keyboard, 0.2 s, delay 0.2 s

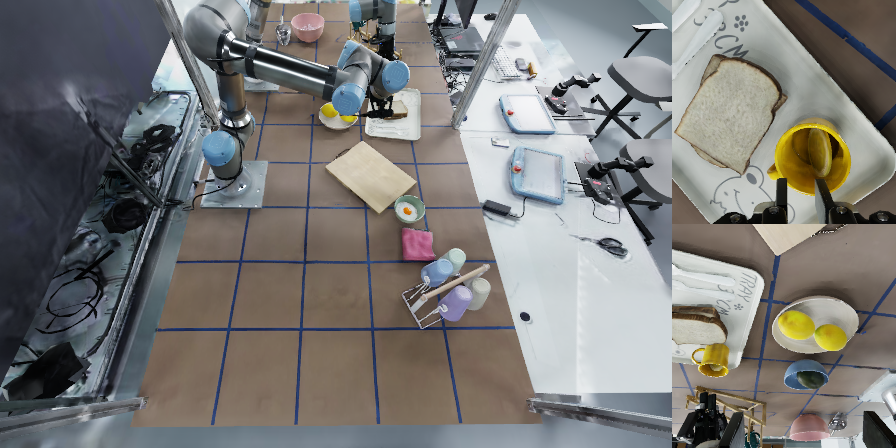R 123 705 943, -13 71 69, -98 -1 -18, 81. L 249 864 1321, 13 98 -15, -64 20 74, 22. Camera 1010, 0 87 49, 100 -1 0

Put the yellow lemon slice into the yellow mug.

R> x1
